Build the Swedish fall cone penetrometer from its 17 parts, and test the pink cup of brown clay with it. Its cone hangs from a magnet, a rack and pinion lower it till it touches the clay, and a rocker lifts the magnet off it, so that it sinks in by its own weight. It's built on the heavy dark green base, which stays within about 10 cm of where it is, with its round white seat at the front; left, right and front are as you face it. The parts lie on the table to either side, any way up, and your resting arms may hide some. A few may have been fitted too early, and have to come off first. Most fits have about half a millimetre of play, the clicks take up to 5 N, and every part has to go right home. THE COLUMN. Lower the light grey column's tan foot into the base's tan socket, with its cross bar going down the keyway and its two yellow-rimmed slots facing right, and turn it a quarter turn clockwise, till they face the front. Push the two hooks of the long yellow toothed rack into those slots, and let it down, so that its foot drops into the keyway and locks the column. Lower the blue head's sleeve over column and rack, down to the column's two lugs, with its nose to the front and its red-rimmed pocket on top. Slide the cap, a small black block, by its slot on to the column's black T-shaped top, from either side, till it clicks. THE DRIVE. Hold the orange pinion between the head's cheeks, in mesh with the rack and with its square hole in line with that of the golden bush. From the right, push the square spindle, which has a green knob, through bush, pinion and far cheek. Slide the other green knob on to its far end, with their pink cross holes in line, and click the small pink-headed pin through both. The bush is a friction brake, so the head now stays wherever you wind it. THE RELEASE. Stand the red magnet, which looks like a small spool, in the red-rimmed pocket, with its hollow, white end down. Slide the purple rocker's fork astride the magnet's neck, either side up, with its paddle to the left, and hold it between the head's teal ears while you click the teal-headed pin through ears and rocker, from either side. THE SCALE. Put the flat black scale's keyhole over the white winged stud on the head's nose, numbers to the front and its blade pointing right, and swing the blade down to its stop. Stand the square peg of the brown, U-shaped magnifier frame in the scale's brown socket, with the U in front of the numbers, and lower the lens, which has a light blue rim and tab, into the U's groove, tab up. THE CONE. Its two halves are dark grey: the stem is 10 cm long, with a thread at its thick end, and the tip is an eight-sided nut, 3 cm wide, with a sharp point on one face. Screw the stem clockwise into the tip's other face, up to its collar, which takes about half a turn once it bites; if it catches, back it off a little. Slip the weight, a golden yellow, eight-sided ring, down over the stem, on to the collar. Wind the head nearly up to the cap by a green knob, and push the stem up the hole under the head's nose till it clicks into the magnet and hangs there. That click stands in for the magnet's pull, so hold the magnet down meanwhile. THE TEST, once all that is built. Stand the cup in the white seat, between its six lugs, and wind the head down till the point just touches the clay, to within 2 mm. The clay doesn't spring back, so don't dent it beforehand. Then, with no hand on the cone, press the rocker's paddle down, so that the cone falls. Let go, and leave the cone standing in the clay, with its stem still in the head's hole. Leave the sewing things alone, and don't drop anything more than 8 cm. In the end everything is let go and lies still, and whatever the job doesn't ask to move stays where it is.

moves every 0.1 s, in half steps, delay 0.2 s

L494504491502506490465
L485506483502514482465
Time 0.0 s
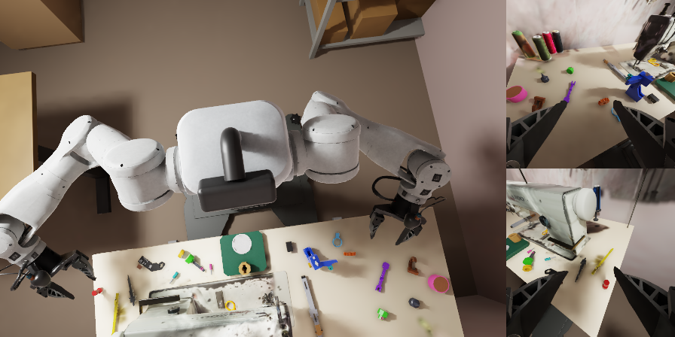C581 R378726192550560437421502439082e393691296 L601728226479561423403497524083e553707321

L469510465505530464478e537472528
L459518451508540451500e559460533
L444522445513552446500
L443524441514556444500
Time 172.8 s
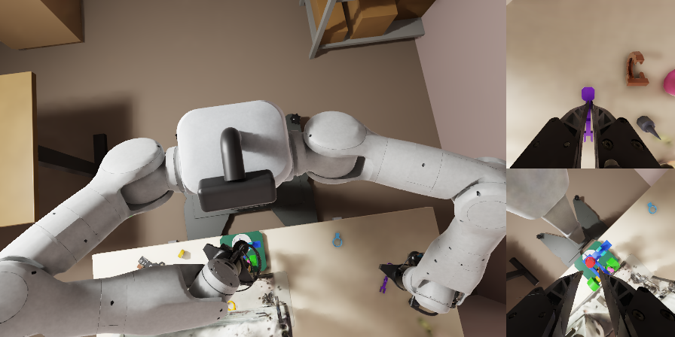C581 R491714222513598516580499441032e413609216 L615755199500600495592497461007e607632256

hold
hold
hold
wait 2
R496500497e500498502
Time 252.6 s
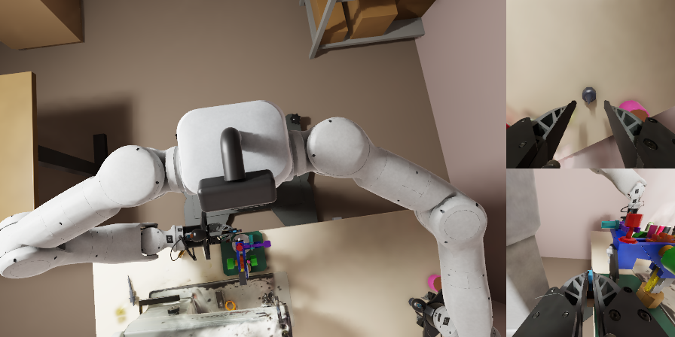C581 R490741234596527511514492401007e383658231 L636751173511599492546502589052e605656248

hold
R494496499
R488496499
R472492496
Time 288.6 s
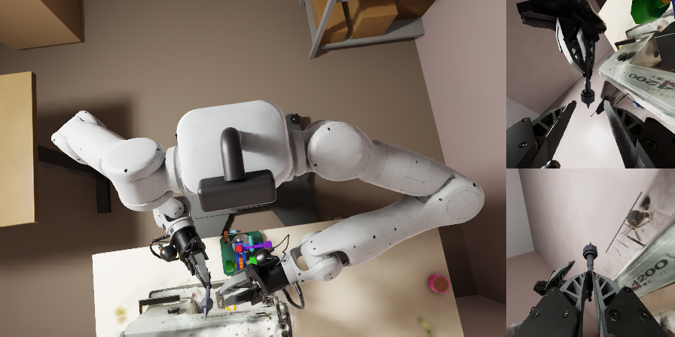C581 R475693201552455427477575438007e390685297 L481687196408507461531573439052e609662259

L467498491502498502500
L470500490
L475500493
L479498494
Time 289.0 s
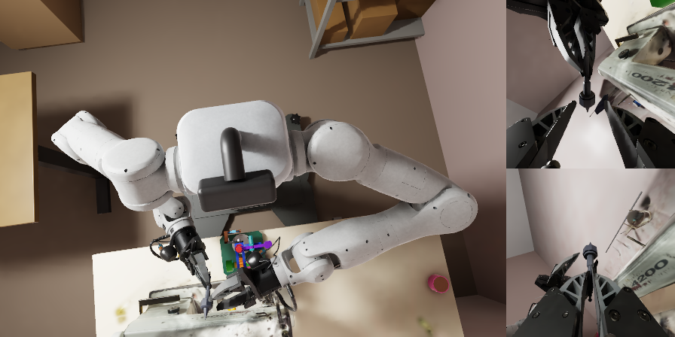C581 R475693201552456427477575438007e390685297 L476687194409507458533573440052e606664253

L487500495
L492500498
hold
hold
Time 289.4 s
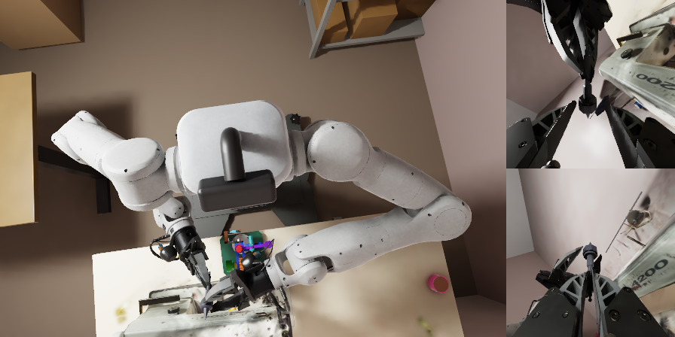C581 R475693201552456427477575438007e390685297 L472687192409507458533573441052e604666249

hold
hold
L498500500500500500460
L498500500500500500460
L500498500500500500461
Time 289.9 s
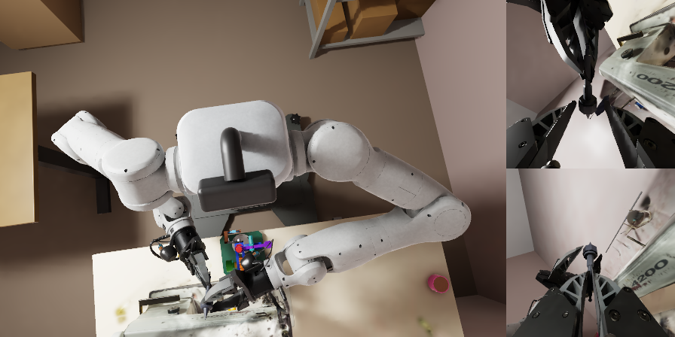C581 R475693201552456427477575438007e390685297 L472687192409507458533573441045e604666249

L500500500500500500473
L500500500500500500473
L500500500500500500473
hold
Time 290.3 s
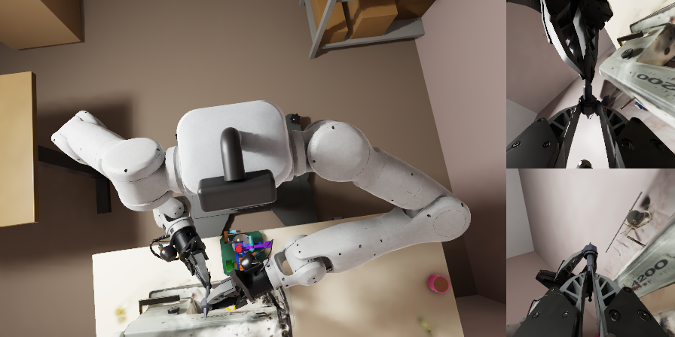C581 R475693201552456427476575438007e390685297 L472687192409507458533573441028e603666249

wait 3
R500500500500500500520
R500500498500500500520
R500500498500500500515
hold
R497504504
R494506509
